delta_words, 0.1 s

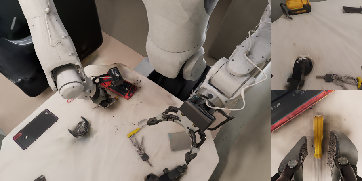R -115 702 375, 42 88 21, 45 0 -89, 27. L 70 478 126, -72 27 -64, -66 0 75, 120. Camera 717, -1 86 52, 100 1 0

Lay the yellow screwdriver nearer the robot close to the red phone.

R right 1 up 23 tipaway 0 open 3
